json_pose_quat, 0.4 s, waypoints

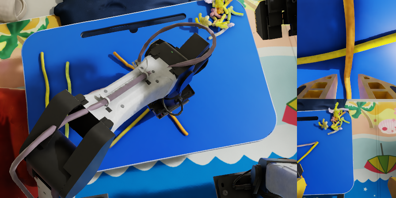R 269 -271 303, 46 -1 -89, 1 -100 1, 94. L 221 -45 26, -2 2 -100, 40 -91 -2, 23. Camera 5 2 847, 28 -1 -96, -15 -99 -4
{"right": {"position": [0.269, -0.271, 0.303], "rotation": [0.004, 0.971, 0.004, 0.239], "gripper": 0.094}, "left": {"position": [0.221, -0.045, 0.026], "rotation": [0.011, -0.978, -0.206, 0.009], "gripper": 0.023}}

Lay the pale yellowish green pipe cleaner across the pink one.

{"right": {"rotation": [0.003, 0.971, 0.003, 0.240]}, "left": {"position": [0.229, -0.031, 0.063], "rotation": [-0.008, -0.984, -0.175, 0.001]}}
